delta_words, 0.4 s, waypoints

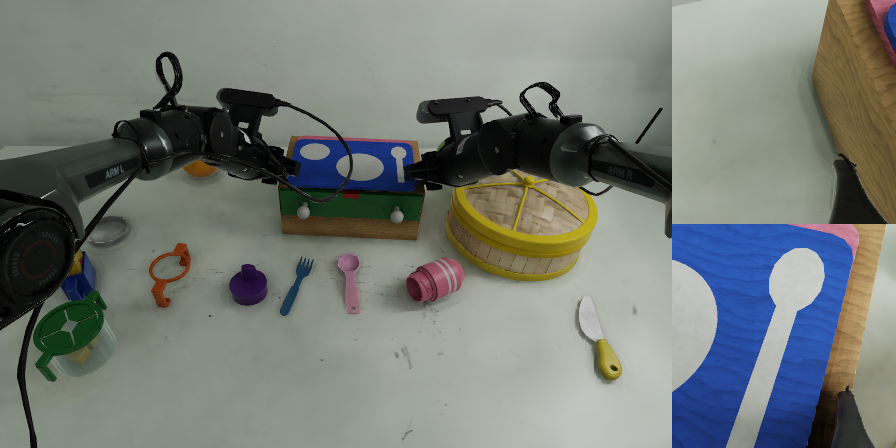R 160 404 564, -17 70 69, 97 0 23, 29. L -102 405 575, 23 70 68, 95 0 -31, 30. Camera 520, 1 67 74, 100 -1 0

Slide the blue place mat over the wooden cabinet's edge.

R left 4 away 1 tipaway 1 open 1 L right 8 away 1 tipaway 1 open 1
